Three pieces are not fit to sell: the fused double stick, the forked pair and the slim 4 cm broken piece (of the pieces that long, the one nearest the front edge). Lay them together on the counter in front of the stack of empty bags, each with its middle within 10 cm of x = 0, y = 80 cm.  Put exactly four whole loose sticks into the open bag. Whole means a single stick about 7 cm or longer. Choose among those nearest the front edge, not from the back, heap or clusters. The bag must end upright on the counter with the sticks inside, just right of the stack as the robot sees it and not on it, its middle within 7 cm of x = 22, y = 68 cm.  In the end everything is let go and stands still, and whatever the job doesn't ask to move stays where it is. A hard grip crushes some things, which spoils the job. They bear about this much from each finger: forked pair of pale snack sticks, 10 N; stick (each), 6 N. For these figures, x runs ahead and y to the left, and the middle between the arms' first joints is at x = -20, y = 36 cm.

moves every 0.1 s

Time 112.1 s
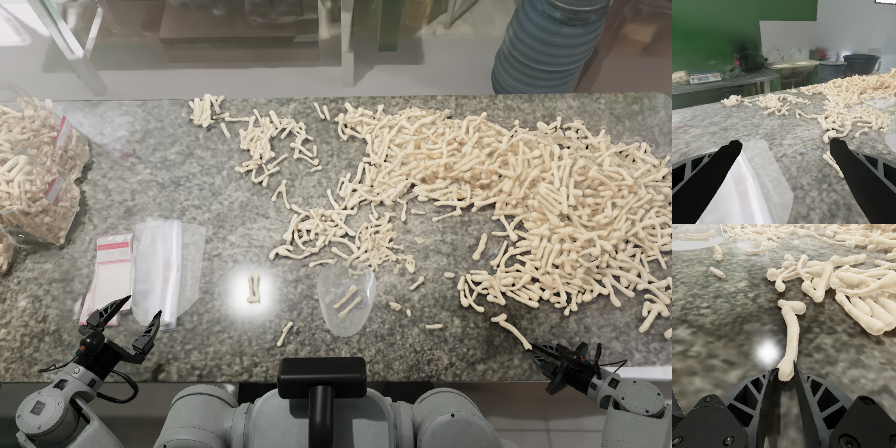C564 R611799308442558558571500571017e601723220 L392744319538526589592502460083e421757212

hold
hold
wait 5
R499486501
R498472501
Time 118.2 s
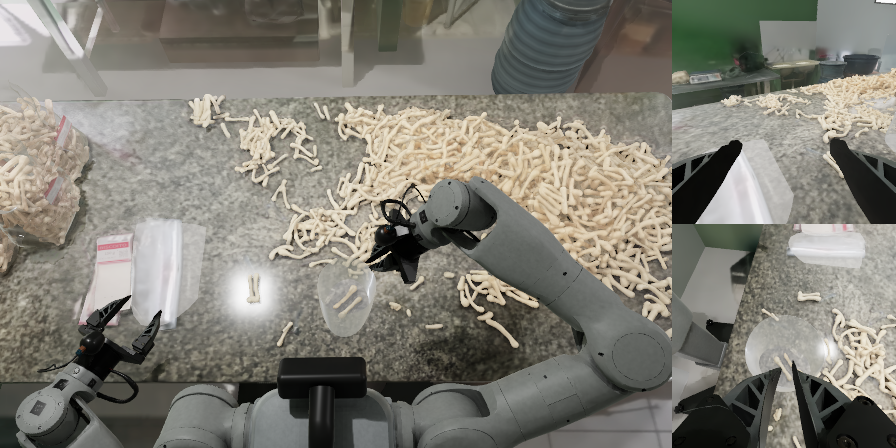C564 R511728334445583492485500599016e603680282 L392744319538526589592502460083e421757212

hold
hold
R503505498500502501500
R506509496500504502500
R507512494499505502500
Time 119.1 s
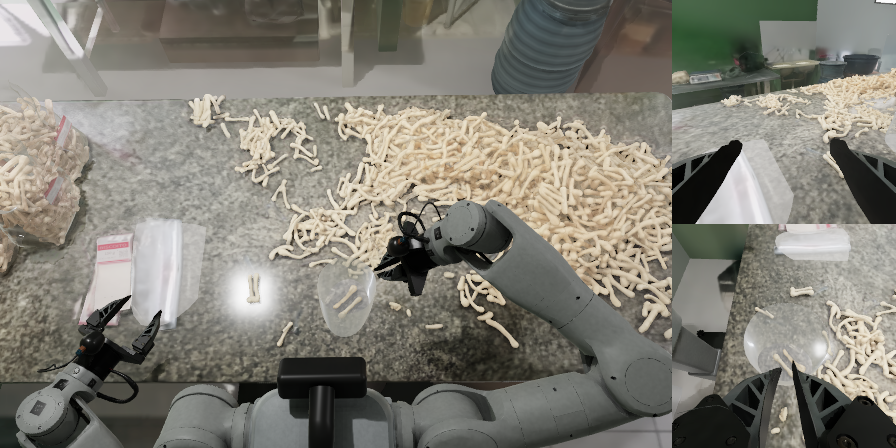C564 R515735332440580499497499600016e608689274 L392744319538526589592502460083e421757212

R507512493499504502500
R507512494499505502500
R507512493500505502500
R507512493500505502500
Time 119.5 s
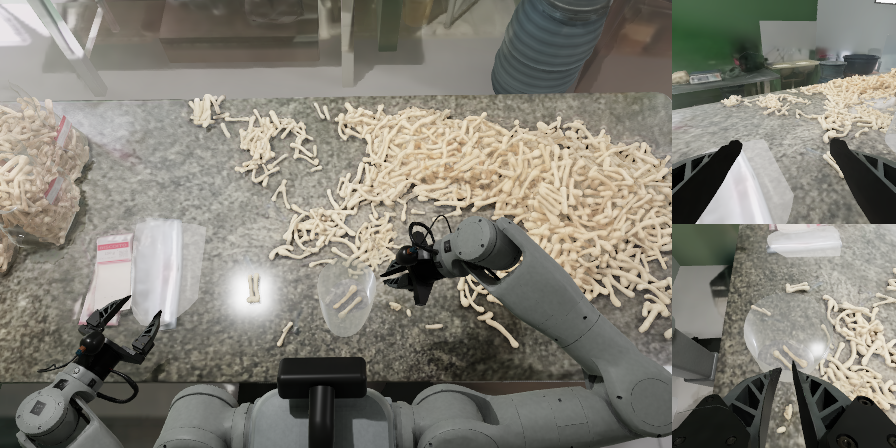C564 R519740330438578504505499600016e611696267 L392744319538526589592502460083e421757212

R506512493499505502500
R507511493499504502500
R508510494500504502500
R509510493500504502500
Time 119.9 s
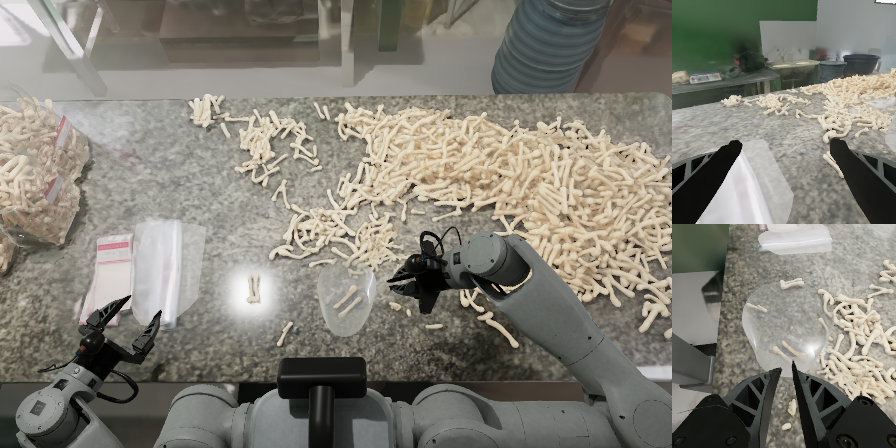C564 R522744328436576509512499599016e612702259 L392744319538526589592502460083e421757212

R509511493499504502500
R508510493499504502500
R508510493499504502500
R508510493500504502500
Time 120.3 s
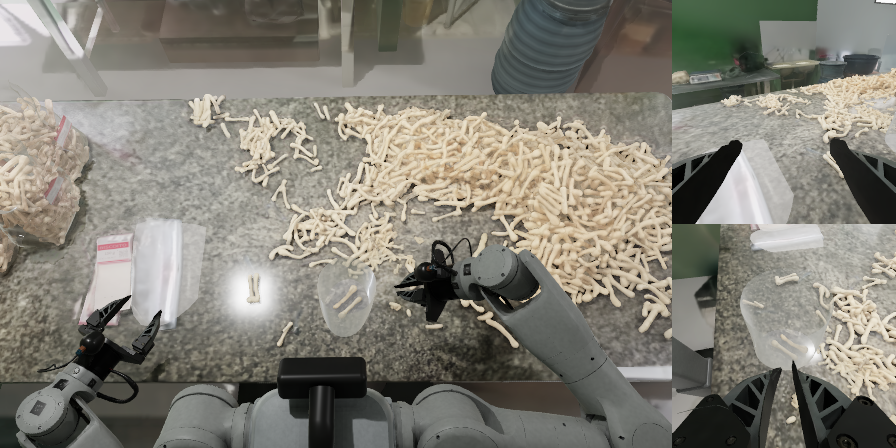C564 R527748327435575513518499598016e612709252 L392744319538526589592502460083e421757212

R507510494500504502500
R508508494499503502500
R510508494499503502500
R510507495500504502500
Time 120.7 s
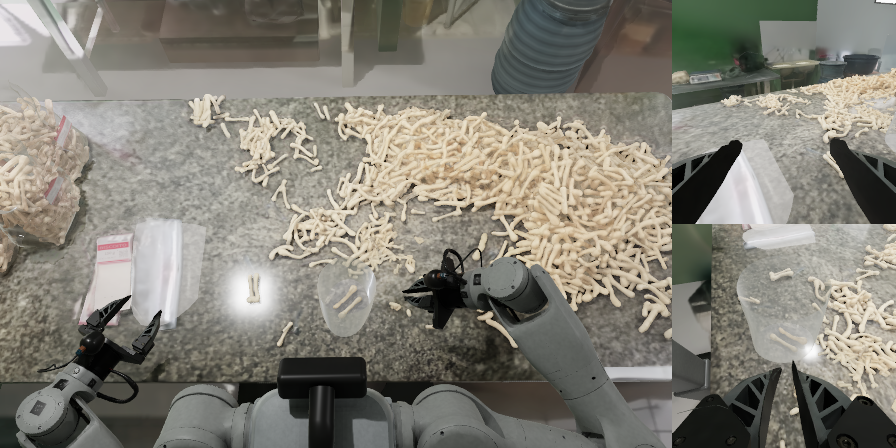C564 R531751325434573517524500597016e610715244 L392744319538526589592502460083e421757212

R510507494500503502500
R510507494501503502500
R510507495501503502500
R510507495500503502500
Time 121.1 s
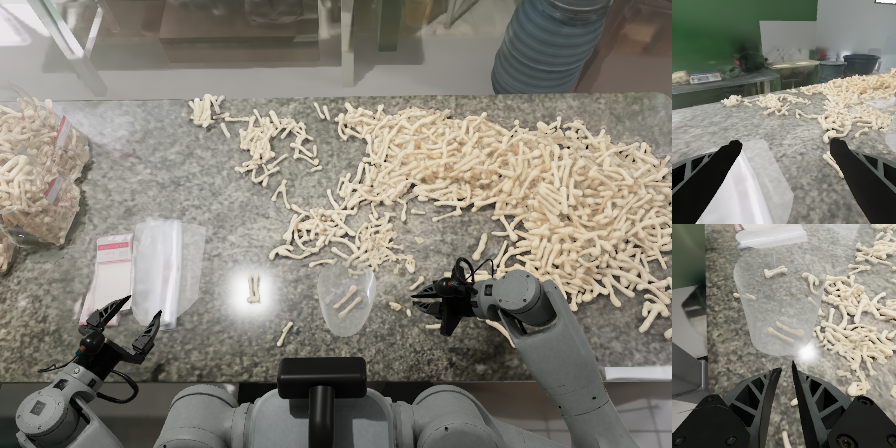C564 R536754323433571521529499596016e608720236 L392744319538526589592502460083e421757212

R511507495500504502500
R511506496500504501500
R511506496500503501500
R511506495500502502500
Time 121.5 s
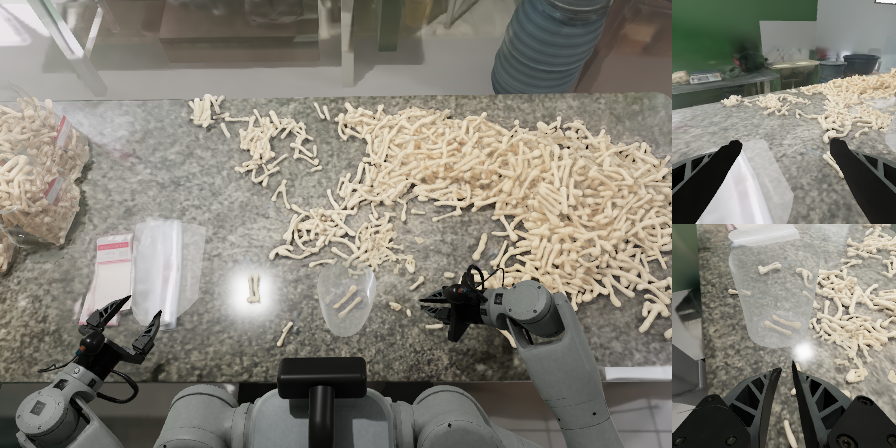C564 R541757322433570524534499594016e605723230 L392744319538526589592502460083e421757212

R512507496500503502500
R512507496500504501500
R512506496500503501500
R512506496500503502500
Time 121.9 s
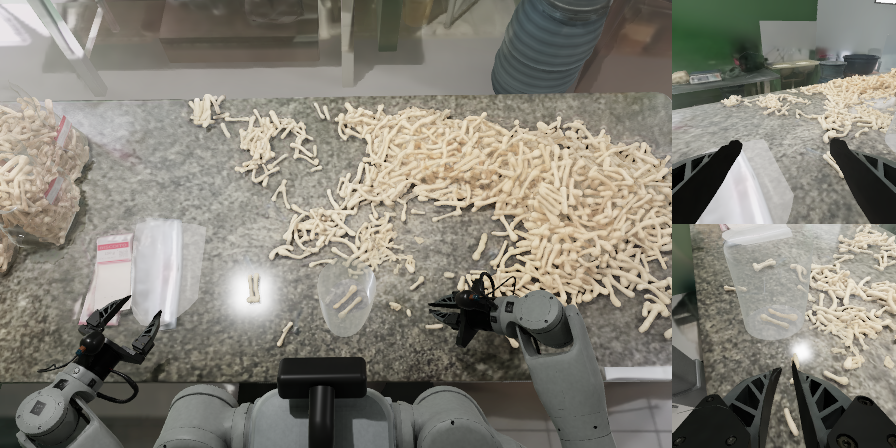C564 R546759320433569528538500593016e602725225 L392744319538526589592502460083e421757212

R513506496500504502500e494496486
R507504497e498494491
R507505497500502500500
R510505497501502501500
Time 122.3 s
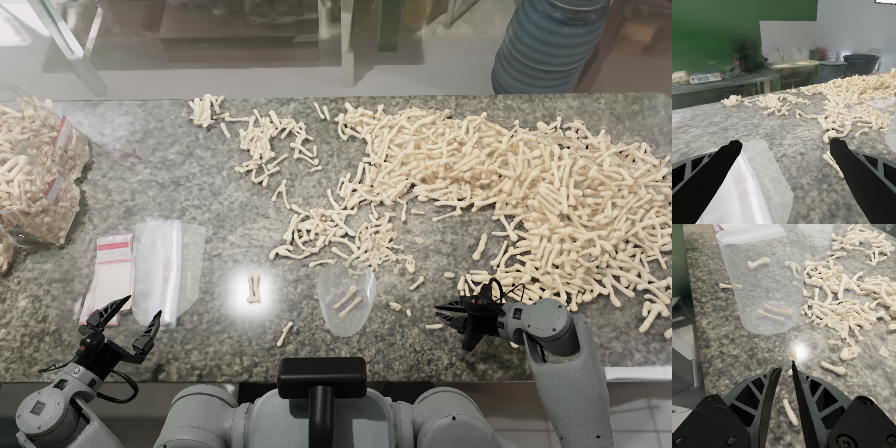C564 R550761319433568531541499591016e600724220 L392744319538526589592502460083e421757212

R513506497501503502500
R513507496500504501500
R512507496500504501500
R511506496500503502500e496495491
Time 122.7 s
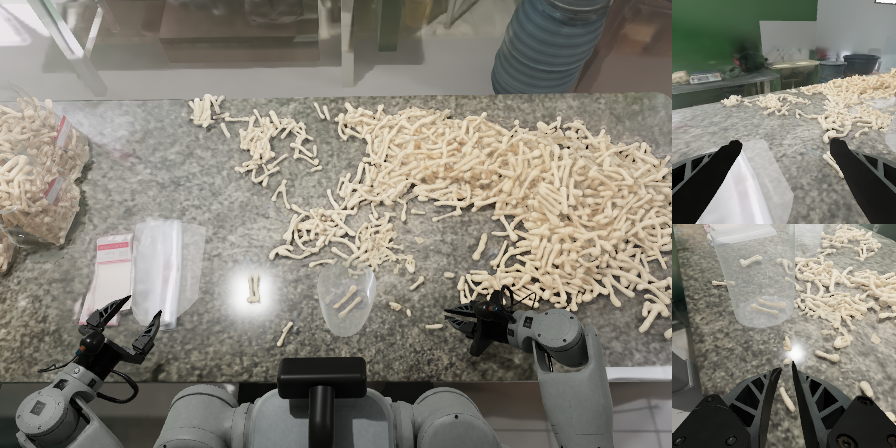C564 R555764318433566535546499589016e597725216 L392744319538526589592502460083e421757212

R512507496500503502500e496494491
R513508496500503501500
R508504497
R507504497500502501517
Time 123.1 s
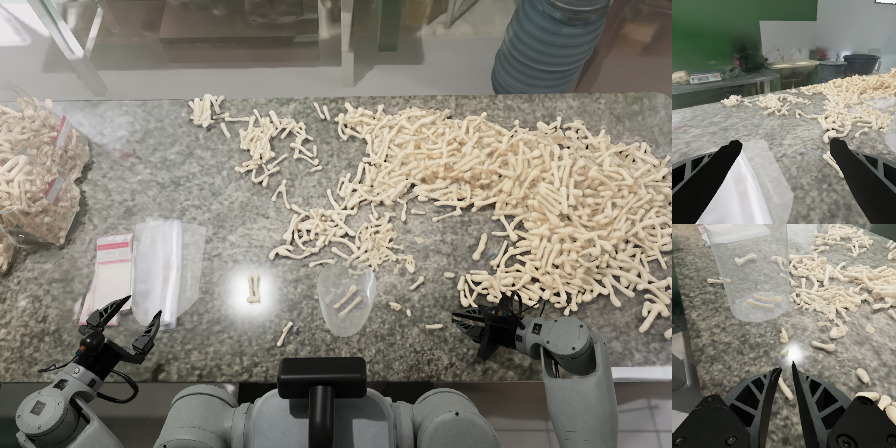C564 R559766317434565538549500587020e596724213 L392744319538526589592502460083e421757212

R510505497501503501517
R512507496501504501509
R512507495500503502500
R512507496500503502500
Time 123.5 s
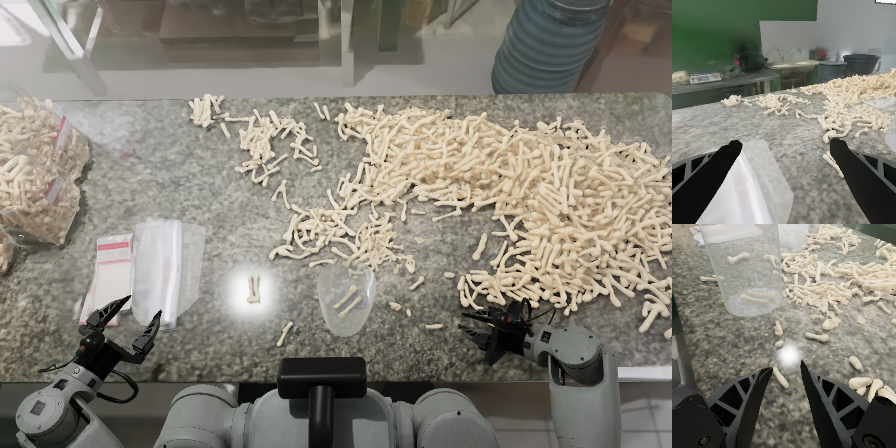C564 R565768316435563542553499585032e593724211 L392744319538526589592502460083e421757212

R512507496500503501500
R511507496500503501500
R511507496500503502500
R506505497
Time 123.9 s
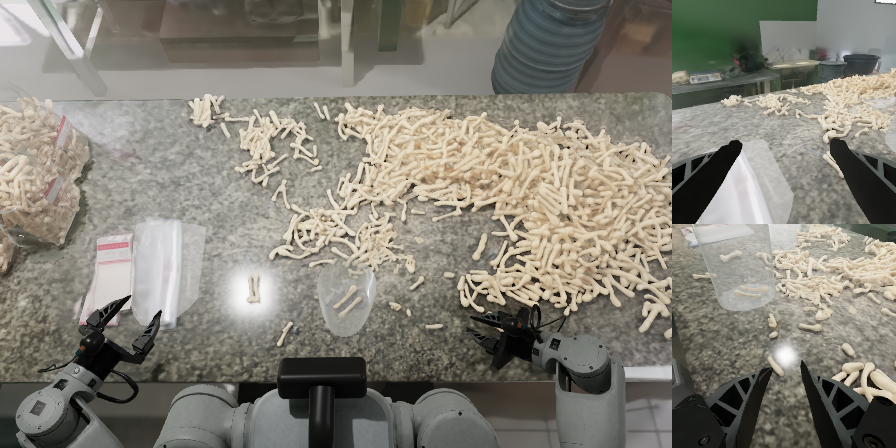C564 R569771315436562545557500582032e591725209 L392744319538526589592502460083e421757212

R507505497500502501500
R509506496501503501500
R512507495501504502500
R512507496501503502500
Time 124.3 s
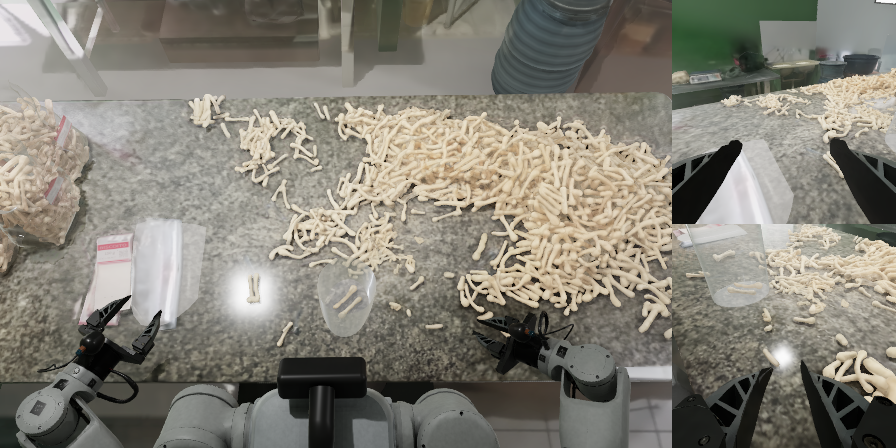C564 R574773314437560548560499580032e589726207 L392744319538526589592502460083e421757212

R512507496500503501500
R511506496500503501500
R511506496501503502500
R512507497501503502500
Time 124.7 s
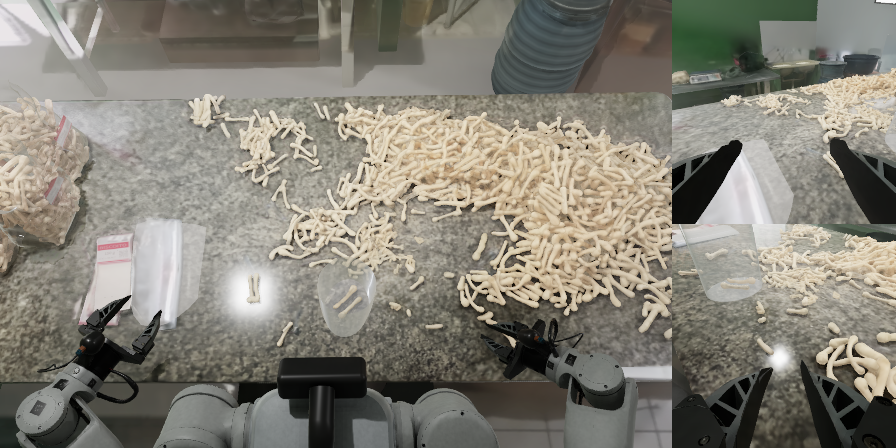C564 R579775312438559552564500577032e588726206 L392744319538526589592502460083e421757212

R506504498
R506503498501502501500
R509505497501503501500
R511506497501504501500e499498498
